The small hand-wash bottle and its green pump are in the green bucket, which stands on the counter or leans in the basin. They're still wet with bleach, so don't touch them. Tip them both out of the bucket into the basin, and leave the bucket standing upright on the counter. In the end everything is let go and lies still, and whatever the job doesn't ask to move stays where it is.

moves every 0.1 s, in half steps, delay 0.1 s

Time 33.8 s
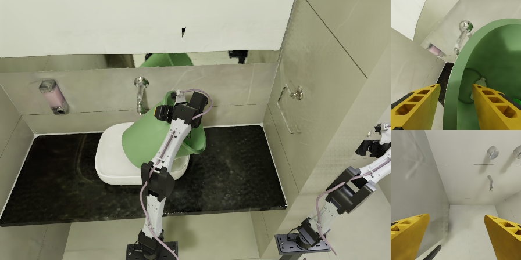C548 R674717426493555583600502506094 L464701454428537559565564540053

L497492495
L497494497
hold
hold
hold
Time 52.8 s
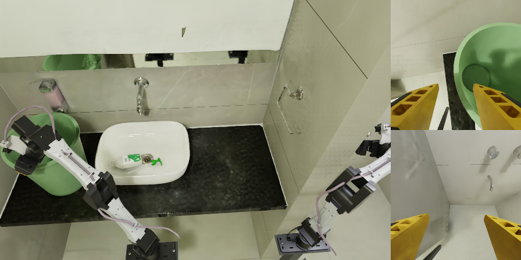C548 R674717426493555583600502506094 L342713399434575507512502599058

hold
hold
hold
hold
hold
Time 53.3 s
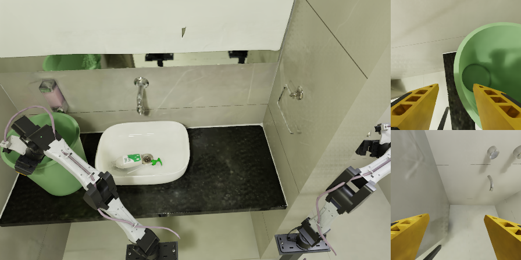C548 R674717426493555583600502506094 L342713399434575507512502599058

hold
hold
hold
hold
hold
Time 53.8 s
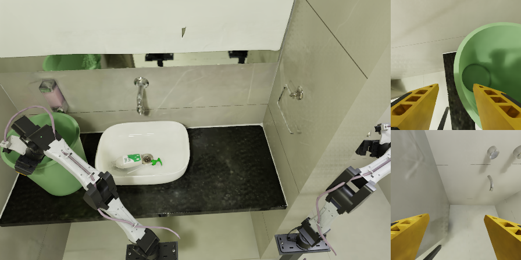C548 R674717426493555583600502506094 L342713399434575507512502599058

done
